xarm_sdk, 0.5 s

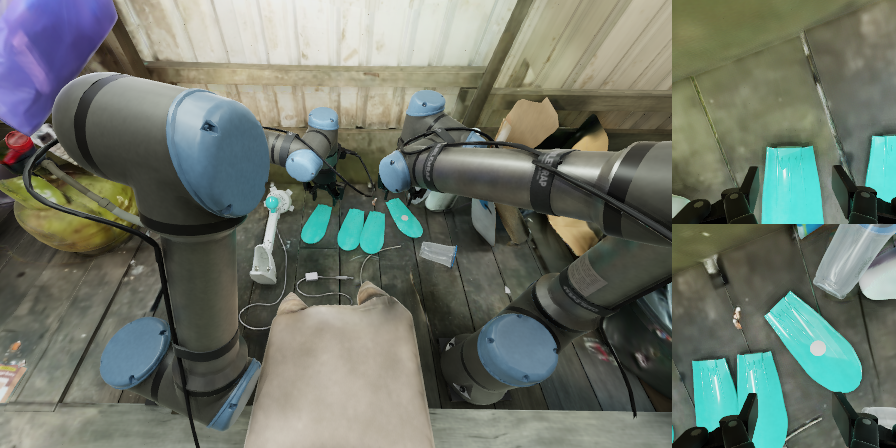R 445 -202 120, -1 0 -100, -33 -94 0, 66. L 505 21 47, 2 -1 -100, -34 -94 0, 66. Camera -118 0 765, 59 -2 -81, -1 -100 1
right.set_servo_cartesian([444.8, -201.9, 120.4, -180.0, 0.3, -19.4])
right.set_gripper_position(639)
left.set_servo_cartesian([505.1, 20.9, 46.7, -179.9, -1.1, -20.0])
left.set_gripper_position(636)

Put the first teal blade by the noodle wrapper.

right.set_servo_cartesian([444.6, -202.0, 120.2, -179.9, 0.4, -19.4])
right.set_gripper_position(635)
left.set_servo_cartesian([516.3, 20.5, 9.6, -181.4, -0.2, -18.8])
